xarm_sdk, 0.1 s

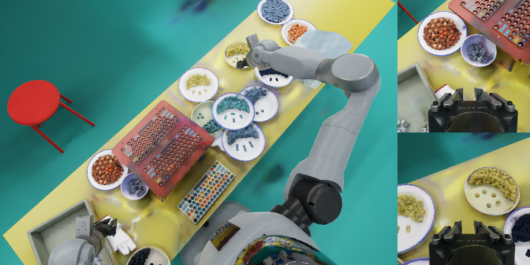R 551 -618 127, 43 -16 -89, -36 -93 0, 24. L 379 258 183, 26 -22 -94, -65 -76 0, 23. Camera 154 26 1148, 25 -24 -94, -68 -73 0
right.set_servo_cartesian([551.4, -618.4, 126.8, -180.0, -27.2, -20.9])
right.set_gripper_position(203)
left.set_servo_cartesian([379.0, 258.4, 182.9, -179.8, -19.8, -40.8])
left.set_gripper_position(192)

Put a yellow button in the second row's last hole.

right.set_servo_cartesian([566.1, -672.6, 105.5, -180.3, -28.0, -25.4])
right.set_gripper_position(209)
left.set_servo_cartesian([379.0, 258.6, 182.9, -179.8, -19.9, -40.8])
left.set_gripper_position(211)
